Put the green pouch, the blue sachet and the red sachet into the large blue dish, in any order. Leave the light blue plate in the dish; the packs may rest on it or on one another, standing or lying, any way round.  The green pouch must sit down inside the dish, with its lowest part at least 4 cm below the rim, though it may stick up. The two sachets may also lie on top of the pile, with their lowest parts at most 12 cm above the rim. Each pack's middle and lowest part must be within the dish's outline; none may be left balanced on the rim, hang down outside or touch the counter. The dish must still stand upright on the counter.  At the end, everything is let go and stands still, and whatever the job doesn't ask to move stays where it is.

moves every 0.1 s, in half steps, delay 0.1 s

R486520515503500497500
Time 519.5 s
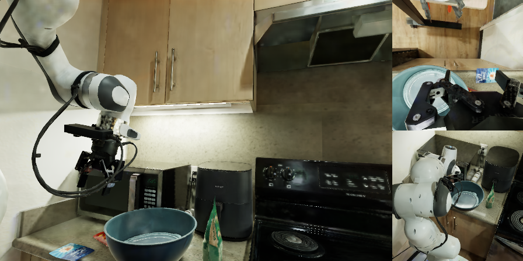C496 R430542393482598490406486532088e434435288

R473540532503500494500
R461560545505500491500
R454572553504502490500
R454576556504502487500
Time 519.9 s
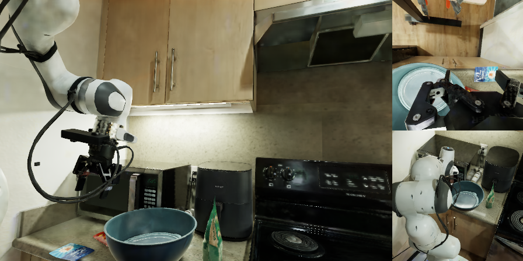C496 R426548397484598492406488531088e434435292

R457574555504504487500
R458570560505504488500
R457566564505504488500
R457566567505502488500
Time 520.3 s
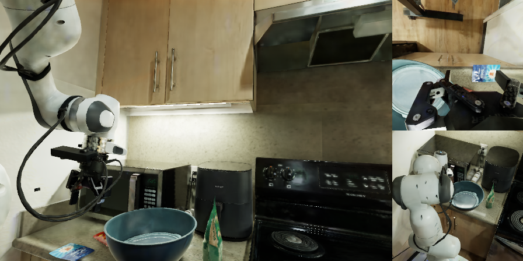C496 R419559403490599495405492531088e434437303

R456566568505502488500
R453568568505504488500
R453570568507504490500
R453570568504504493500
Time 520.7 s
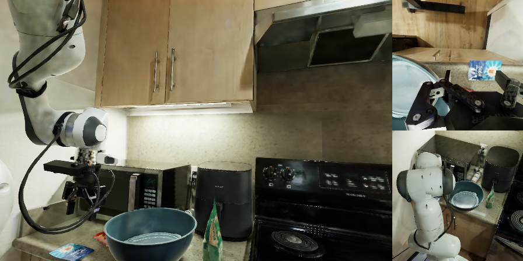C496 R413569411496600497405497531088e434440314

R453572566503502494500
R457568564
R461560560503502497500
R468552555
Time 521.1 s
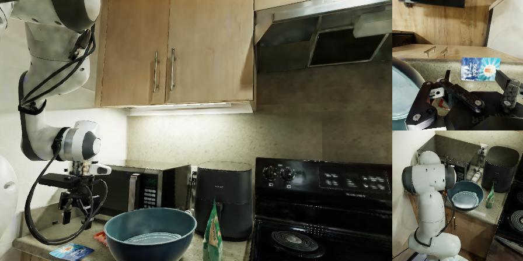C496 R407579418498600498405499531088e434444325

R480534542
R486528536
R489522533
R490520532504504496500
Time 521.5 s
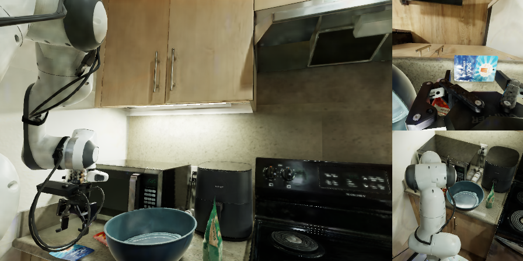C496 R403584422498600498405499531088e434448332

R490518529504504496500
R490518526
R491518524
R494518524
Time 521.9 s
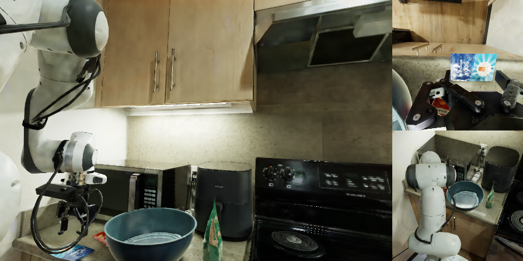C496 R401587424499600499405499531088e433450335

R494518524
R497514521
R499508518
R502504515
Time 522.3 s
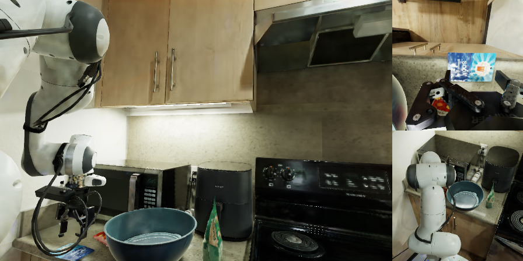C496 R401589425499600499405499532088e433451337

R503502514
R502502513
R502502513
R502502510
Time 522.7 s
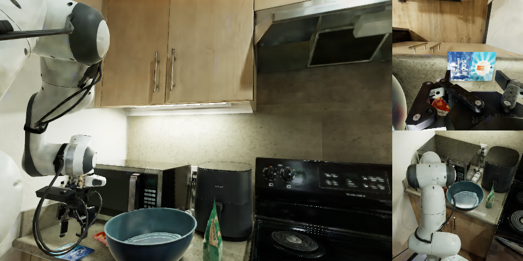C496 R401588426499600500405499532088e433452337

R500502506
hold
hold
hold
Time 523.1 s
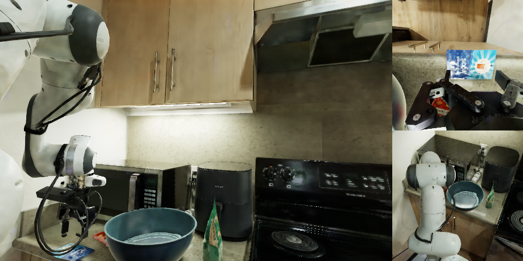C496 R401589427500600500405500533088e432453338

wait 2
R500522500
R499544501
R496562502
R494572500
R496560502
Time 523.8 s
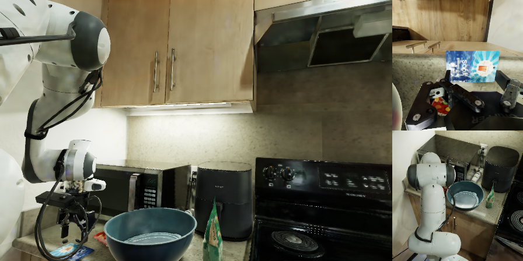C496 R401597426500600500405500532088e432456341

R497546503
R497526506
R499514504
R499504504500502500460
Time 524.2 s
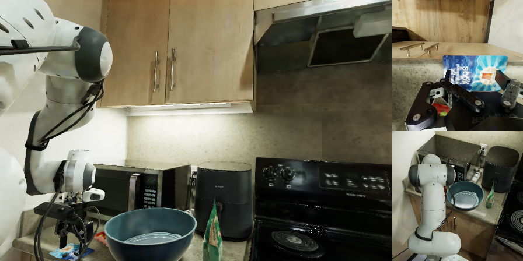C496 R400602427500600500405500532088e431458344

R500500503499502499460
R500500503499502499460
R500502497499500499460
R501506493497500500460
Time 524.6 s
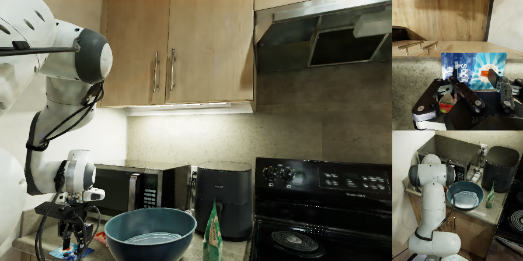C496 R400601428500600501406499533060e431459345

R502508489497500500460
R502506489497500500460
R502506489497500500460
R502506489
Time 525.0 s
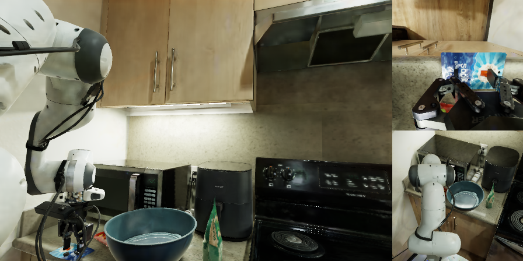C496 R400601428500600501406499533060e431458345

R502506489
R502506489
R504506490
R504484490
R504462490
R504438490
R501418493
R498420496
R497432497
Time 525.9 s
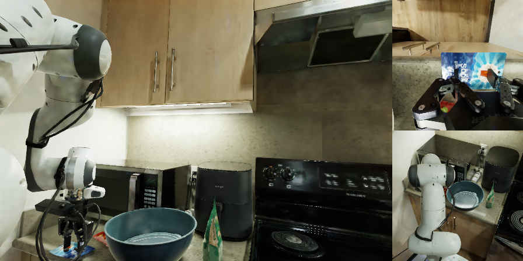C496 R401597427501600499406501534060e431457343

R498448496
R498462496
R498468496
R498472496
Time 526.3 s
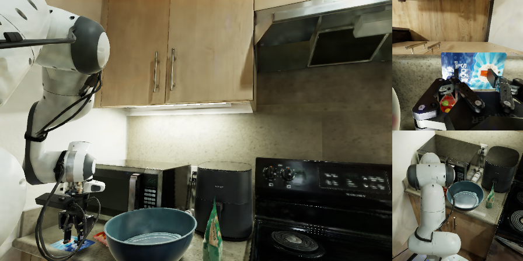C496 R400593427501600499406501534060e431455340

R500478497
R500486497
R501496499
hold
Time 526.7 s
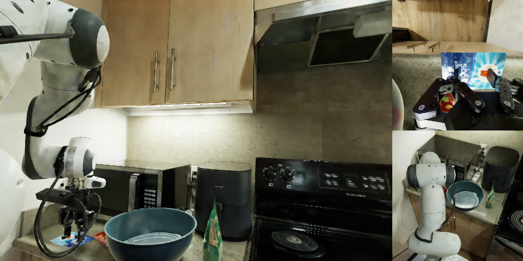C496 R400590427500600500406500533060e432453339

R499506501
R497504503
R499504504
R499504504
R499504504
R499504504
R499504504
R499504504
R510458504500504500490
R523412505
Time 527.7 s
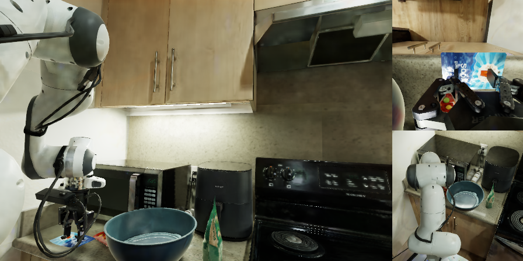C496 R401589427499600500406500534060e432451336

R534366504500508500490
R543334501500508497490
R551326495500510497490
R555330491500510497490
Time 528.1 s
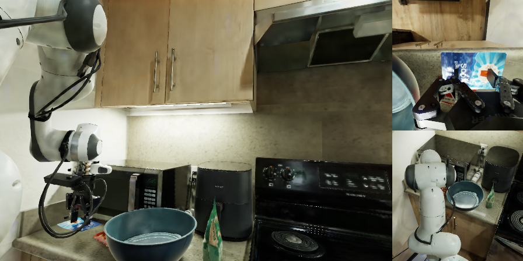C496 R406571429499600500407500538060e433447329

R562362489501508499490
R569392490500508500490
R579426491499508499490
R586448495499510499490
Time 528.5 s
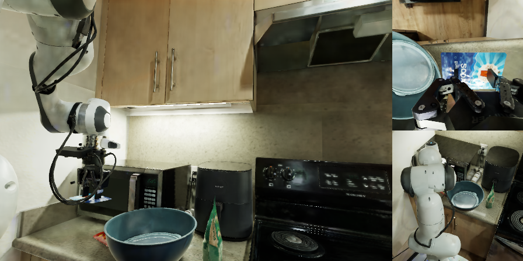C496 R417552428500600500409500542060e435441319

R592466498499510499490
R595476498500510500490
R598484498500510500490
R599488496500510500490
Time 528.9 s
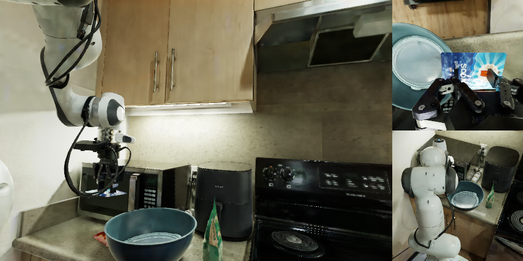C496 R431550429500600500412500547060e437440316

R597496495499510499490
R595502492499508499490
R590514494497508500490
R588526494499508501490
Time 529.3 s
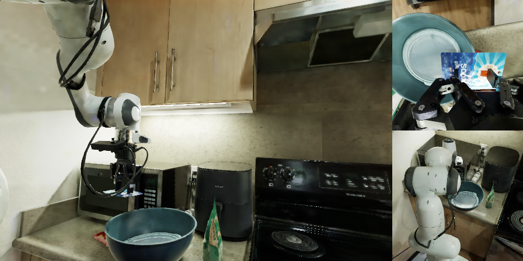C496 R446550428500600500414500551060e440440317

R582544497500506500490
R578558501
R568570506503504500490
R561578510
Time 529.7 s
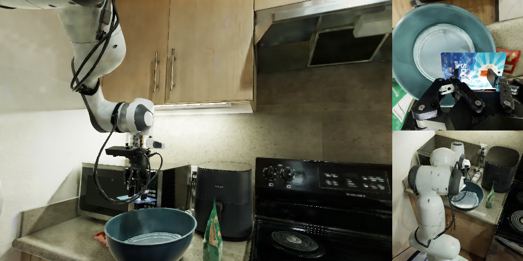C496 R457558427499600498415500553060e443442320

R556584511
R554588512
R551588512504502498490
R551588512
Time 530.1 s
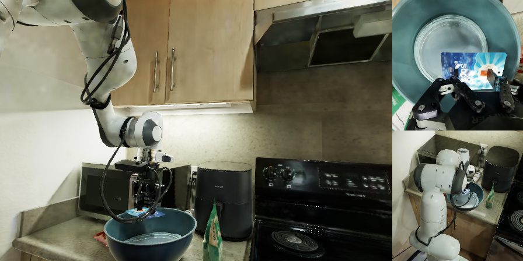C496 R464571427499600498416500554060e446445326

R550582511
R544574511
R540562510
R530540512
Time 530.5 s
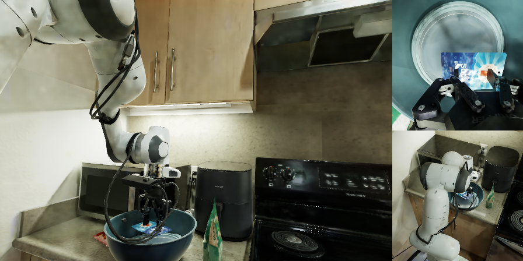C496 R469582426498600498416500555060e449449331

R526530513504500496490
R525524515504500496490
R523522516504500496490
R523522516504500496490
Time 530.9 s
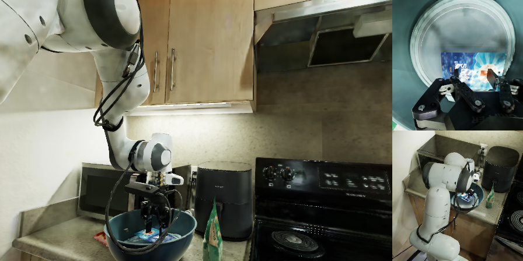C496 R471585426498600498417500555060e450450334

R523522516504500496490
R523520516504500496490
R525520517504500496490
R525520517504500496490
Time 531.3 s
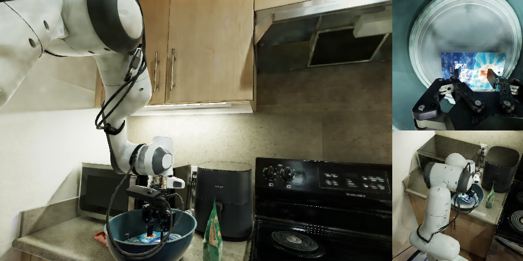C496 R473588426498600498417500556060e451452335

R523516516504498496490
R519510515504498496520
R516506515504498496520
R513504515504498496520
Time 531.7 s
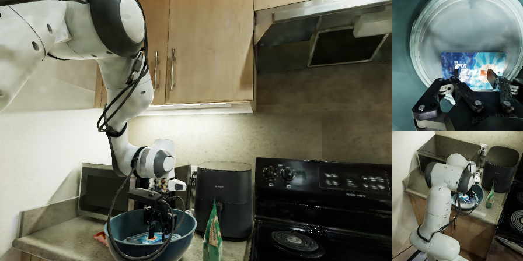C496 R473589426498600498417500556072e452452336

R513504515504498496513
R513504515504498496500
R513504512
R510502507
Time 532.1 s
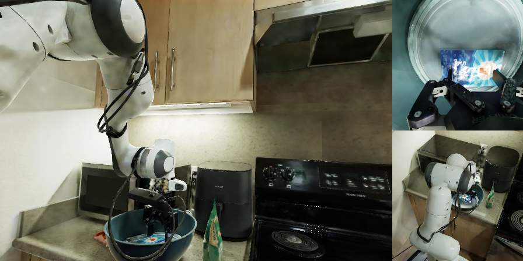C496 R475590428499600499417500555080e452453337

R504502504
hold
hold
hold
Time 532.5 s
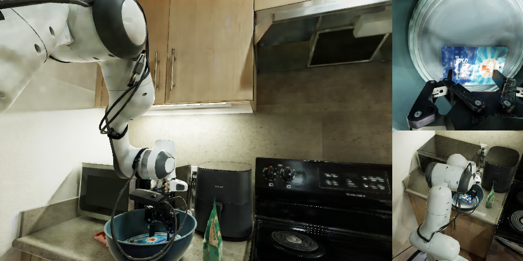C496 R475590428500600500416500555080e452453337

hold
hold
hold
hold
hold
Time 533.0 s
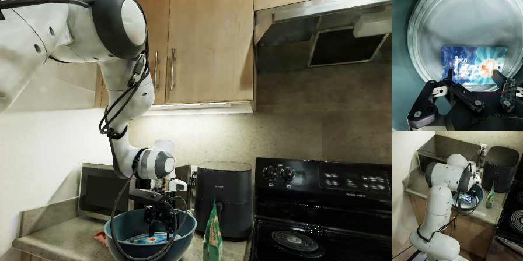C496 R475590428500600500416500555080e452453337

hold
R493458502
R485420508
R461382516503504500500
R441358516
R424348514501506501500
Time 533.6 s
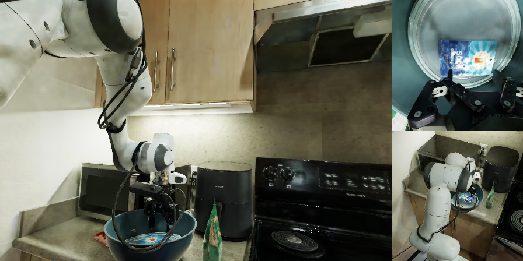C496 R471576434501600503417499555080e449449332

R416350515
R416356515499506501506
R418364514499506501506
R427386514499504501505
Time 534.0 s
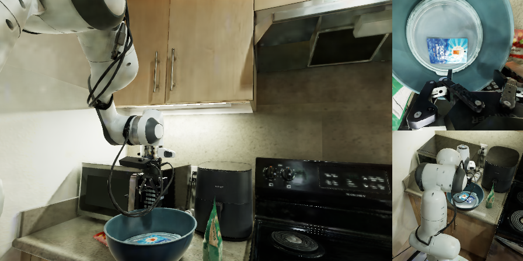C496 R461557438502600506418498557087e444445326

R434406512499504501500
R434428512
R431440515497504500500
R426454521497504500500
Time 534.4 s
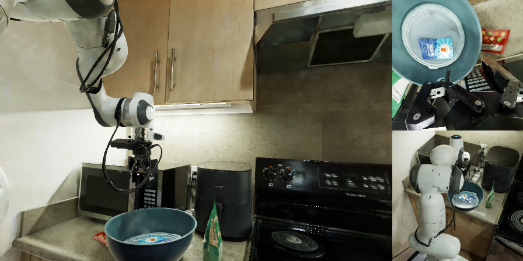C496 R450544442502600508418497558087e441443323

R420460524499504499500
R418472527
R416482532497504500500
R416494534497506500500
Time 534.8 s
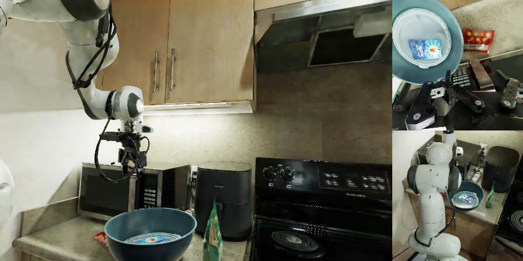C496 R436538448503599511419496559087e438444324

R418502539
R418510539497504500500
R418514541499504499500
R421526538
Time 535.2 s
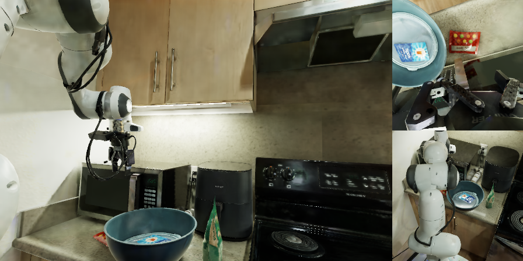C496 R425539453503599512420495560087e436446328

R424534538499506499500
R431552537
R439564536
R453578533501502501500
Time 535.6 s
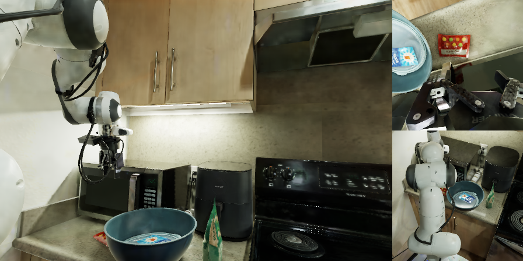C496 R415544457505599512421496561087e433450334

R462586530
R473592524
R477594519
R479594516
